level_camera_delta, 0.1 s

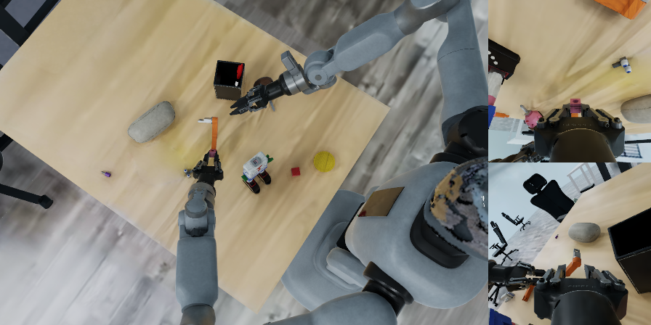R -51 1235 453, -87 40 -27, 2 60 80, 35. L -117 1294 328, 8 62 78, -100 3 7, 20. Camera 1356, -1 97 22, 100 1 0

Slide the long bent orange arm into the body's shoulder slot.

R501510497485509504499 L500498502501500500480
